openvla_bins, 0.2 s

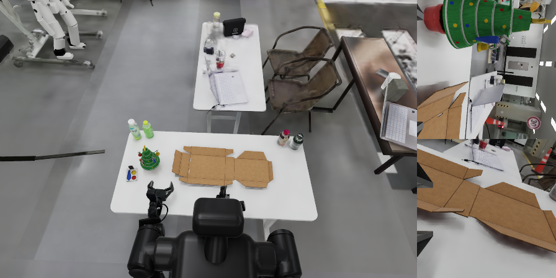R 100 300 1358, 24 -39 89, 29 90 32, 53. L -266 238 1382, 10 -77 63, 99 3 -12, 107. Camera 1376, 1 -55 -84

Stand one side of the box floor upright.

121 127 135 122 118 151 101 128 128 128 128 128 128 255
